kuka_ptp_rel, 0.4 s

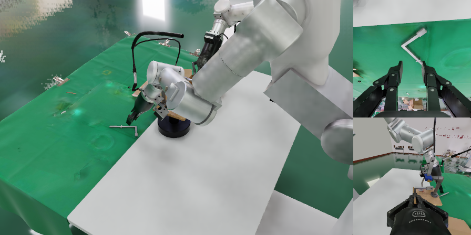R joints 46 39 -125 55 108 -85 -22, 314 -81 202, -8 84 -53, 99 12 4, 7. L joints -51 -18 149 -66 -17 52 43, 525 116 65, 51 -4 -86, 7 100 0, 35. Camera -159 901 1033, 37 -63 -68, -86 -50 0

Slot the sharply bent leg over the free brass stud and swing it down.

R: PTP_REL {A1 -0.20, A2 -0.21, A3 -1.57, A4 -0.50, A5 3.43, A6 1.54, A7 0.99}
R: GRIP(0.0)
